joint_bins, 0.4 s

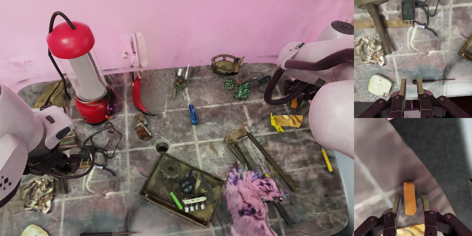R joints -3 42 -17 -100 17 139 -7, 623 -541 13, -1 1 -100, -35 -94 0, 39. L joints -14 -23 -4 -156 -2 133 -12, 360 215 196, 1 0 -100, -3 -100 0, 22. Camera 110 -43 850, 50 -5 -86, -11 -99 0

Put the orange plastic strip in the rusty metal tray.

128 128 128 128 127 128 128 109 128 128 128 128 128 128 128 60
